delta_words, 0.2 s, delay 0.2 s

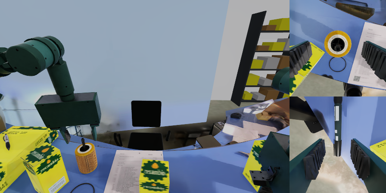R 298 378 214, -5 100 2, 39 0 92, 39. L -219 306 385, -3 98 20, 99 0 16, 80. Base. Camera 451, 0 38 93, 100 1 0

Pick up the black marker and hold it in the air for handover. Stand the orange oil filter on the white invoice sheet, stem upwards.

R down 8 cw 1 close 2 L down 10 close 1
